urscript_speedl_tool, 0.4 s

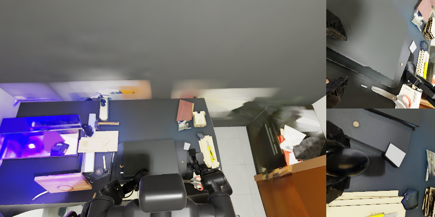R 226 1453 262, -12 88 46, 97 0 25, 54. L -79 1416 162, 60 70 39, 55 -1 -84, 75. Camera 1467, 0 90 43, 100 0 0

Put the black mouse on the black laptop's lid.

speedl(in_tool([0.000, 0.000, 0.001, -0.01, -0.01, 0.00]), a=5) # right
rq_move(141) # right
speedl(in_tool([-0.058, -0.116, -0.185, 0.01, 0.00, 0.00]), a=5) # left
rq_move(53) # left
